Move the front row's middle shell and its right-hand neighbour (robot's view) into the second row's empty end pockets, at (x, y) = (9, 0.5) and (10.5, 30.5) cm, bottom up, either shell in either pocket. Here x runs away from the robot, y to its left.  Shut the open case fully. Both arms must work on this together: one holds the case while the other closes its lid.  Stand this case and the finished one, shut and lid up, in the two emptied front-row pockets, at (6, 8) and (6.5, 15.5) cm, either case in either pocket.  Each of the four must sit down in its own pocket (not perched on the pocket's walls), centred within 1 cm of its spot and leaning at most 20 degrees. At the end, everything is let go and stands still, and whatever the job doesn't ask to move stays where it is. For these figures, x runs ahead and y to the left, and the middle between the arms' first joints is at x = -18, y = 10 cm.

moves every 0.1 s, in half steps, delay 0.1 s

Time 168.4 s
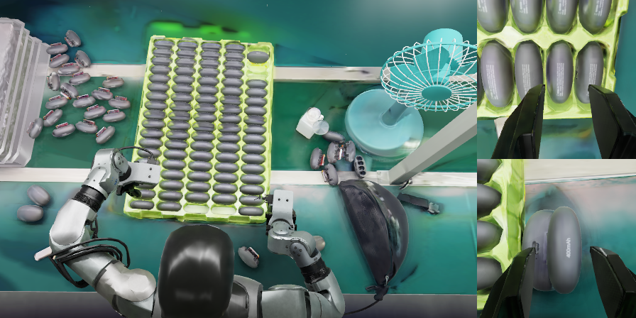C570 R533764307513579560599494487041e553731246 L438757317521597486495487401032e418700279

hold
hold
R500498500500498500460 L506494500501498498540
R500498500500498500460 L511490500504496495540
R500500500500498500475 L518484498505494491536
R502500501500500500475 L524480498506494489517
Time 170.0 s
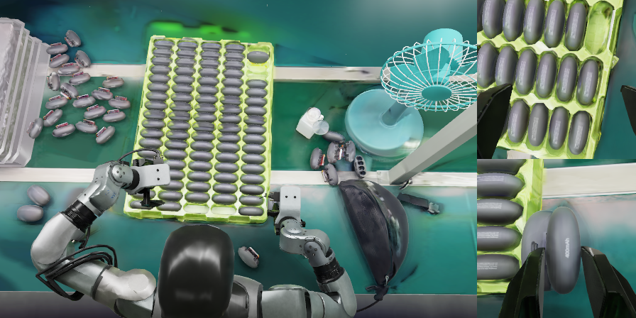C570 R531755308494578562599510497026e558726247 L456741315549587511510507401081e413694270

R428452516506474547490 L547468490514490475500
R420452521506474547490 L547468490514490475500
R406460523505478544490 L548470490513490477500
R401468521502480539490 L547472490513490477500
R397474519501480537490 L543478493511492481500
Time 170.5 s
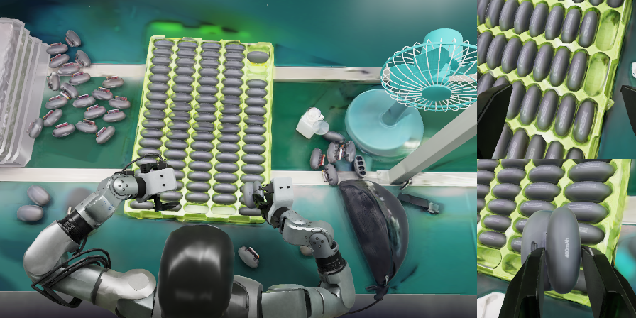C570 R516746312460567562591539515026e558726251 L465734314560576524519515403081e411692266

R399476520502480535490 L542484496509492482500
R409482520502484529490 L538496501507494488500
R418484521502486524490 L533506502503496491500
R437488515501488520490 L523512502
R451490512501490515490 L514516503
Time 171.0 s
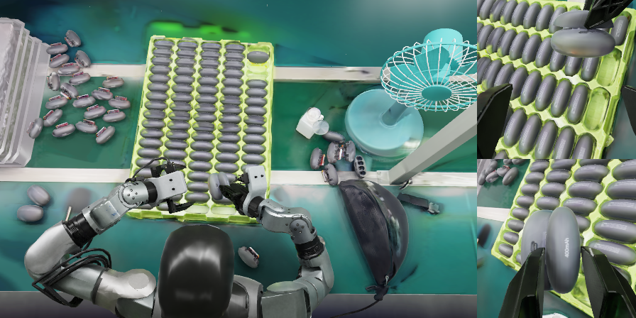C570 R493740316435552556574561529026e548731261 L474731314567566533527521406081e411693267

R474496507501496509490 L506514500
R485496505 L502510501
R495496502 L498508499
R496496500 L498506499
R496496500 L498506499
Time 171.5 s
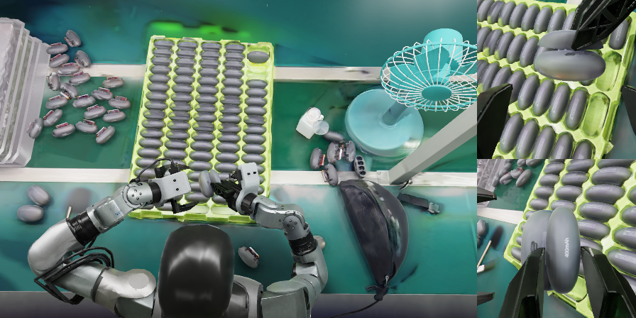C570 R489739318432548555570564531026e546732263 L476732314568566533527520406081e412694268

R496496500 L498506499
R497496501 L500504500
R497498501
hold
hold
hold
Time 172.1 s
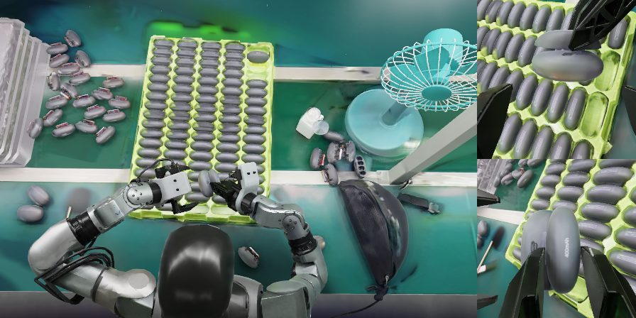C570 R488739318431548554570565531026e545732263 L476733314568566533527519406081e412694269

hold
L507508503500502500500
L516514504502504501500
L522522508
L526526512503502503500
L524524515
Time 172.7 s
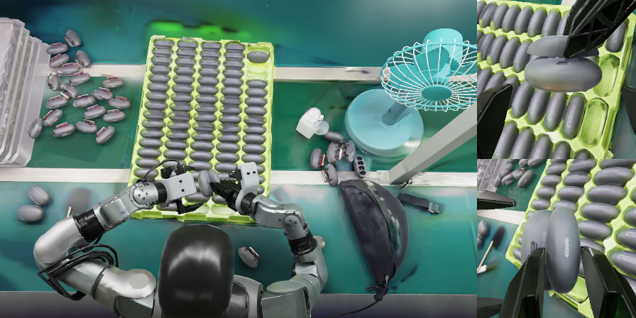C570 R488739318431548554569565532026e545732263 L479735314569566531524520405081e413697271

L520522516
L513516516
L510512512
L504506508
L502500505
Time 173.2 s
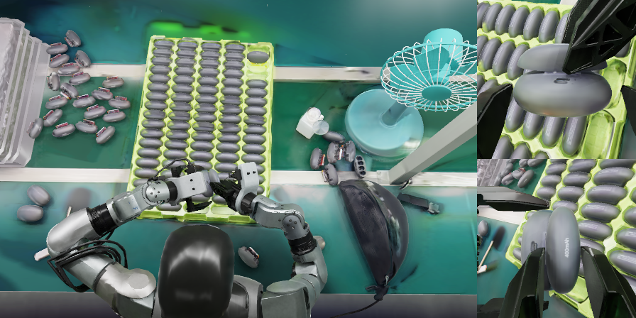C570 R488739318431548554569565532026e545732263 L484740316568567531523520405081e416701276

L500496504
L501496503
L501496503
L501496503
L501496503
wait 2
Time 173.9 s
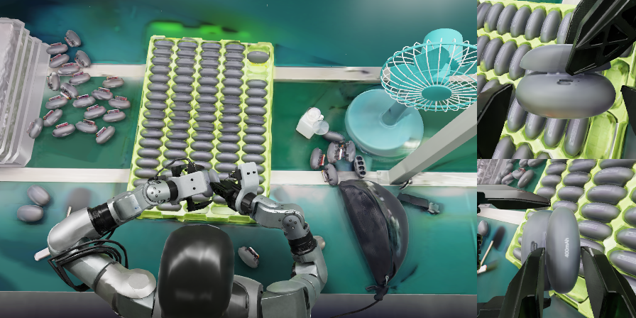C570 R488739318431548554569565532026e545732263 L484740317568567531524521405081e416702277

hold
L500498500500500500460
L500498500500500500460
L501500498498502499460
L501500498498500499460
L501500498498500499460
